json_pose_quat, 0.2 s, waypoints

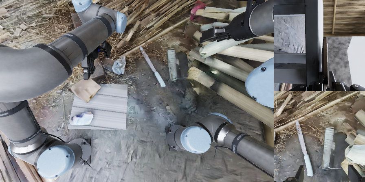R 381 -360 434, 49 2 -87, 2 -100 -2, 75. L 329 163 299, -99 13 -7, -7 1 100, 13. Camera 75 -1 765, 33 -11 -94, -13 -99 7
{"right": {"position": [0.381, -0.360, 0.434], "rotation": [0.010, -0.967, -0.006, -0.253], "gripper": 0.075}, "left": {"position": [0.329, 0.163, 0.299], "rotation": [0.451, 0.480, -0.551, -0.513], "gripper": 0.013}}

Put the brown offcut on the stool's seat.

{"right": {"position": [0.381, -0.360, 0.435], "gripper": 0.036}, "left": {"position": [0.346, 0.161, 0.300], "rotation": [0.449, 0.480, -0.550, -0.515], "gripper": 0.054}}
